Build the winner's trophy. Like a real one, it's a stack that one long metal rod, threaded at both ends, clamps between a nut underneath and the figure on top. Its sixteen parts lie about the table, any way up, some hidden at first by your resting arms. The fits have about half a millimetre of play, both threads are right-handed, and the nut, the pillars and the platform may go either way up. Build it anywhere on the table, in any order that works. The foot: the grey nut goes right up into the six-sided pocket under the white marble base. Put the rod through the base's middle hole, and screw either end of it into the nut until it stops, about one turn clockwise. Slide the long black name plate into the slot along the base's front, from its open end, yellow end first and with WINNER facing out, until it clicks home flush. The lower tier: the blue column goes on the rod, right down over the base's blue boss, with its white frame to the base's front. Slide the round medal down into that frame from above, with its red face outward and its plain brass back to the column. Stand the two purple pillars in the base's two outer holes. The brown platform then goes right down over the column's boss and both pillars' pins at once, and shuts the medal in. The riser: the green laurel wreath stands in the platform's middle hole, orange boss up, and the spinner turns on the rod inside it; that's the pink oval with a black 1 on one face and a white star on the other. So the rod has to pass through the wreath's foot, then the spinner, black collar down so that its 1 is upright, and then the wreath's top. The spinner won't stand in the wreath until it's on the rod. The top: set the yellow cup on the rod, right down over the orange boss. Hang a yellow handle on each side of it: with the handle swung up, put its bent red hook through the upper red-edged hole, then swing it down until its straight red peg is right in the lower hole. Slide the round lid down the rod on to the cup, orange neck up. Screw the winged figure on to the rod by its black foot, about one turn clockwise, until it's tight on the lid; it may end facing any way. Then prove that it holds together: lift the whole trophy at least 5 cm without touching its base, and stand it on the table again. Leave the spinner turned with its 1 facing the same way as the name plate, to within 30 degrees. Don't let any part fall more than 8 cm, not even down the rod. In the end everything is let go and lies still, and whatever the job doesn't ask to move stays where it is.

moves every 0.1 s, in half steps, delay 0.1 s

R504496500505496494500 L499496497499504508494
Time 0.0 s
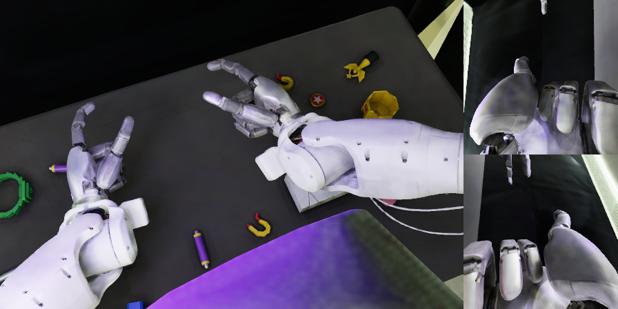C568 R492651342403481512502442418094e602611290 L451661333553492585427547550095e418618217

R508494501509492489500 L495490496497508516494
R514490504513486482493 L490482493494514524494
R516488503518482475493 L488480492493518530500e475466482
R518486504521482474493 L486478492495518531495e476466480
R518488504519482473500e520468500 L487480490493518530500
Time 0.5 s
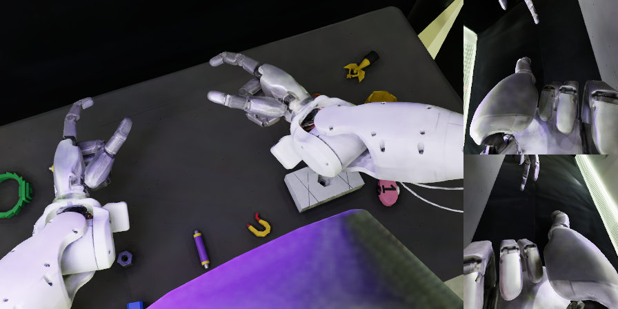C568 R495649343400497497504453412086e605605291 L449657331563509577425533558085e414611216

R518486504519482473495 L489476491492518532495
R518486504518482475500 L488476492494518532500
R516486503518482475495 L488478492494520532495
R518486504521482474500 L489478491492520532500
R518486504521482474495 L487476490492518532495
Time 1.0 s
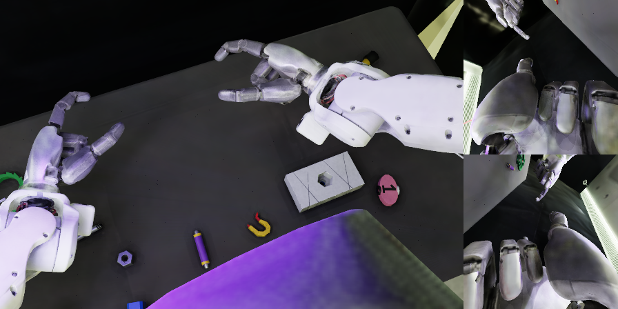C568 R499645343404523482510468406076e609596292 L447651328570534563430515570076e409599214

R518486504519482473500 L486476492495518531500
R516486503518482475495 L488476492495518531495
R516486503520482476500 L491478491492518532500
R518488504521482474495 L491478491492518532495
R518488504519482473500 L489476491494518532500
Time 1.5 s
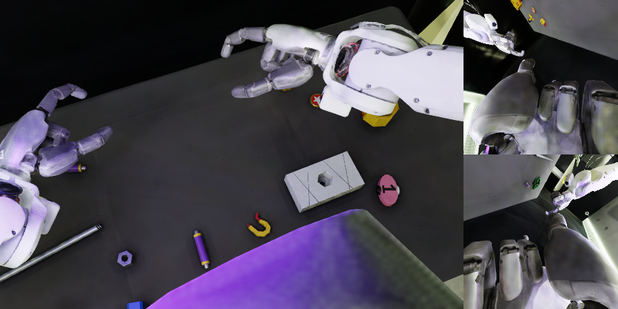C568 R504642344417549473521482404067e610588292 L445646326566558548441501581066e407589212

R517486506519482473495 L488476492494518532495
R517486506518482475500 L488478492493518530500
R516486503518482475495 L491478491493518530495
R516486503521482474500 L491476491494518532500
R516486503521482474500 L491476491494520532500
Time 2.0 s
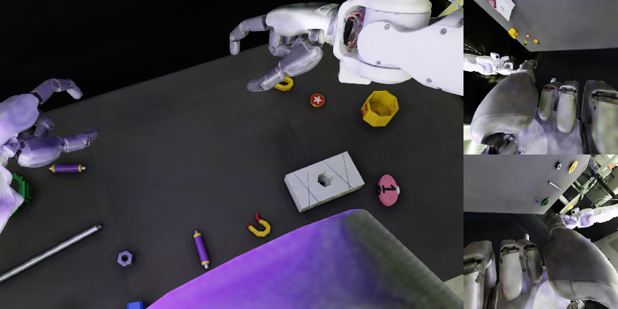C568 R508638345437572471534492406058e610581292 L443640323553578533458491590057e407581211

R516488503519482473500 L489478491492520532500
R514488502518482475500 L491478491492518532500
R514486502520482476500 L491476491495518531500
R516486503521482474500 L491476491495518531500
R517486501519482473500 L491476491494520532500
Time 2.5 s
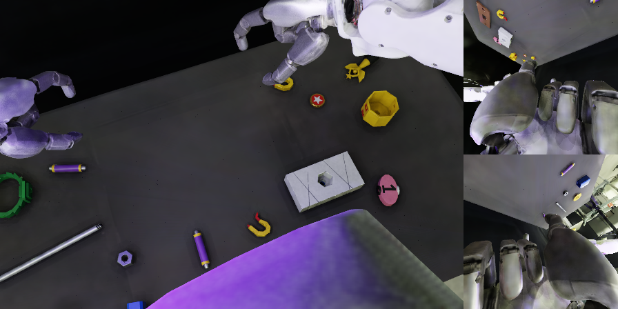C568 R513635346461589478548499412058e608574292 L440634320532593519478487597057e408573211

R515486500518480475500 L493476492492520532500
R514486502518480475500 L493478492493518530500
R516486503519482473500 L493478492495518531500
R516486503519482473500 L491478491494520532500
R515488500518482475500 L491478491492520532500
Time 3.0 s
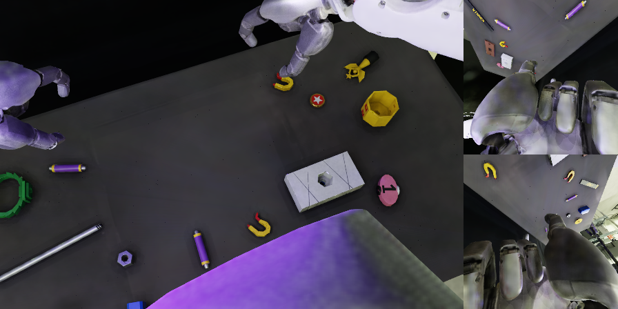C568 R517631347487599490563500422058e606568292 L438629318506599510500490600057e410566213

R515488500520482476500 L493476492492518532500
R511490501515486481500 L494482493496514524500
R506492501508490486500 L497488497498510514500
R504498500503494493500 L496496498498504505500
L498498499
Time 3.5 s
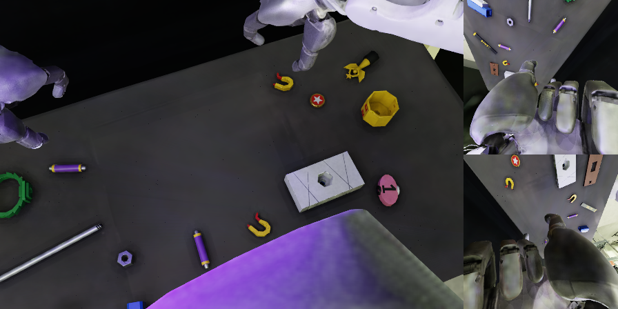C568 R520629347503600500571498430058e604563291 L437625317488599506512496599057e412561215

hold
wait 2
L503512497501500498500e496506498
L510544492502498490500e489524495
L517584481502496477500e483546490
L525616465502492468500e475564482
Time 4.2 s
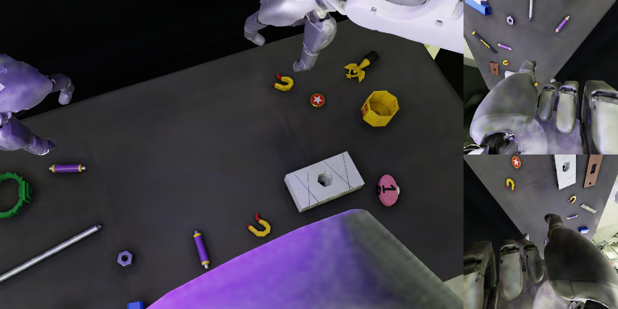C568 R520629347503600500571498430058e604563291 L439634315497600507510493599057e410566213

L530636448504486462500e474574471
L533640432504478458500e475580458
L531636417500470456500e479580449
L524624408499462458500e485572441
L516608402498458462500e490558436
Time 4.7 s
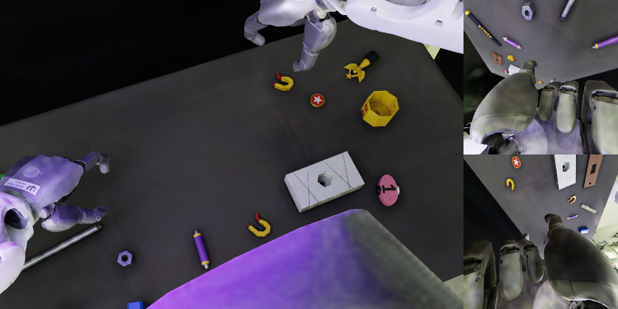C568 R520629347503600500571498430058e604563291 L448672294535593515480492598057e405585201

L509588403497460468500e495546438
L503570411496462476500e499532445
L499550429494470484500e500520456
L498528457497482492500e501510474
L498510486499492497500e500504491
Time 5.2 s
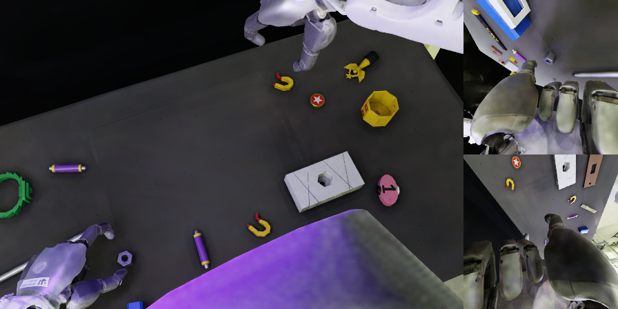C568 R520629347503600500571498430058e604563291 L449685277545587523456499590057e404593191

hold
hold
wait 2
L502508501500500500485
L505514502500500500485
L507514503500500500494
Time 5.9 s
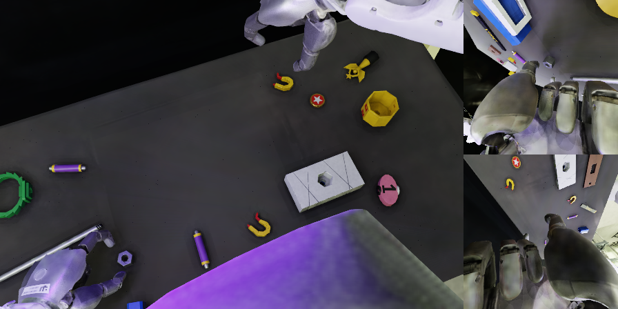C568 R520629347503600500571498430058e604563291 L449687277545586523455500589040e404594191

L505510502
L505510502
L505512502
L505512502
L504510502
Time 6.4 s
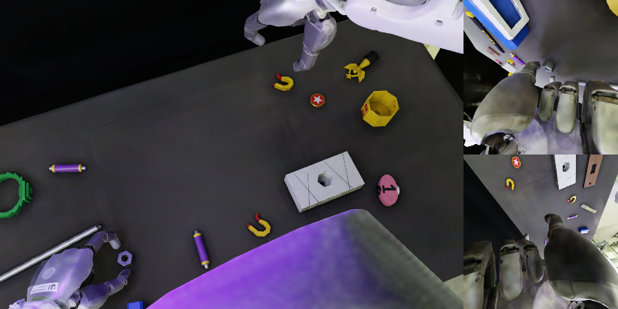C568 R520629347503600500571498430058e604563291 L451690277545586523455500589040e405595194

L504508502
L504506502
L504506502
L502506501
L502506501
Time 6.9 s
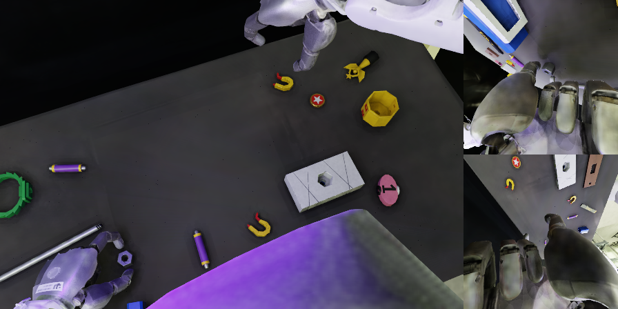C568 R520629347503600500571498430058e604563291 L452691278545586523455500589040e405597196

L504506502
L504506502
L504506502
L504506502
L502506501
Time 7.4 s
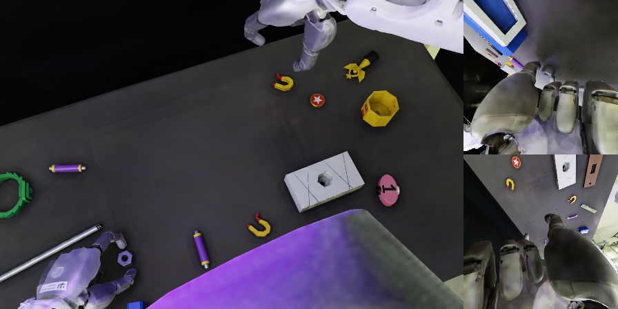C568 R520629347503600500571498430058e604563291 L453693278545587523455500589040e405598197

L501506503
L503506503
L504506502
L502504501500502500461
L500502500500502500461
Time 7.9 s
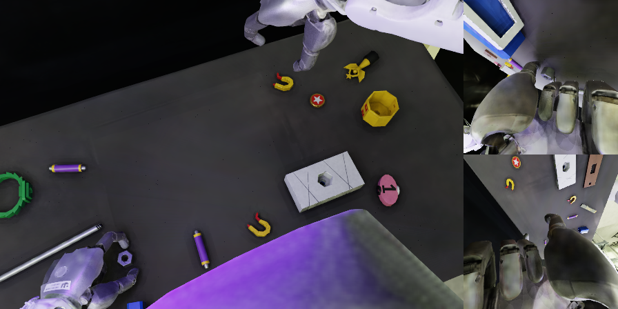C568 R520629347503600500571498430058e604563291 L453694278545587523455500589024e405598198

L502500501501500498479
L502500501500500500479
L500500500500500500479
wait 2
L502474505
L504450511
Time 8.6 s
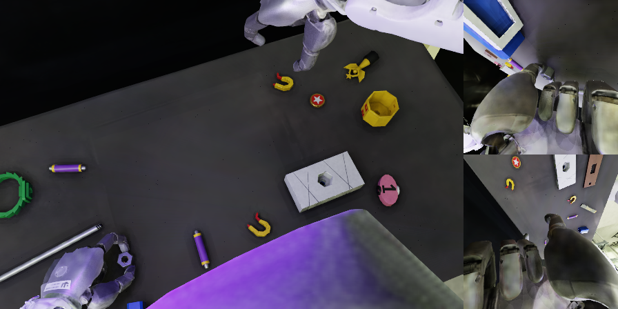C568 R520629347503600500571498430058e604563291 L454691279545586522455500590024e405597198

L507442527
L512446541
L507468527
L501492507
hold
